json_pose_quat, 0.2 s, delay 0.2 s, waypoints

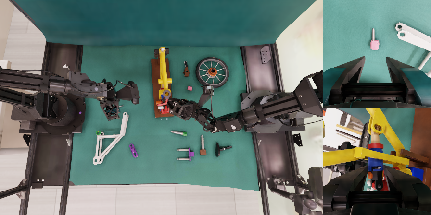R 25 -7 155, 53 79 -32, 20 -49 -85, 27. L 24 228 71, 1 7 -100, -97 -25 -3, 38. Camera -150 25 793, 22 -2 -97, 0 -100 2
{"right": {"position": [0.025, -0.007, 0.155], "rotation": [0.504, -0.811, 0.054, -0.291], "gripper": 0.027}, "left": {"position": [0.024, 0.228, 0.071], "rotation": [0.033, -0.790, 0.611, 0.018], "gripper": 0.038}}

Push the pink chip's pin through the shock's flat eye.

{"right": {"rotation": [0.504, -0.811, 0.051, -0.294], "gripper": 0.000}, "left": {"position": [0.022, 0.235, 0.062], "rotation": [0.043, -0.792, 0.608, 0.032]}}
